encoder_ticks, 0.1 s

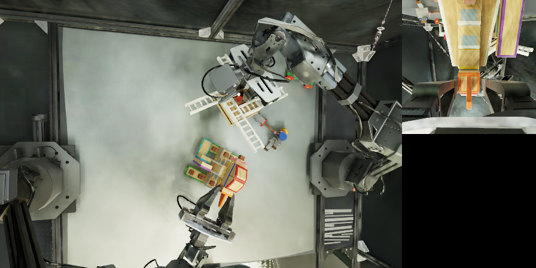R joints -36 39 -39 18 106 -57, 225 -50 147, -41 -4 -91, -82 -42 38, 16. L joints -31 35 11 88 93 47, -23 -2 163, 89 -45 0, 45 89 0, 31. Camera 144 198 711, -3 -24 -97, 1 -97 24
1638,2494,1605,2248,3249,1400,16,1691,2447,2169,3054,3107,2578,31

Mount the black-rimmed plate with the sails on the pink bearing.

1577,2498,1639,2395,3318,1467,0,1691,2447,2169,3054,3107,2578,0
